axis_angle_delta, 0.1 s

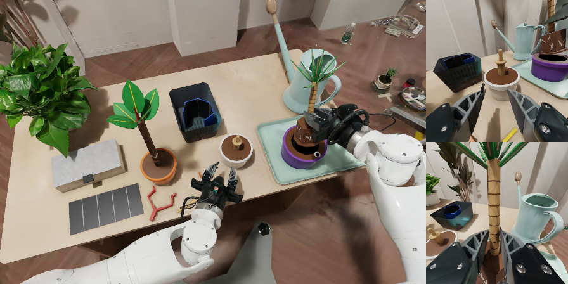R 481 -368 198, 87 30 -39, 32 -95 -3, 17. L 412 -98 83, 82 -47 -32, -51 -86 -7, 41. Camera 104 0 817, 48 -10 -87, -20 -98 0

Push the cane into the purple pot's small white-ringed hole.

right position: -0.1 -0.2 -0.3; rotation: 0.43 0.89 0.14 0.3; gripper: 0.0
left position: -1.1 3.0 -0.3; rotation: 0.55 0.50 -0.67 9.0; gripper: 4.2
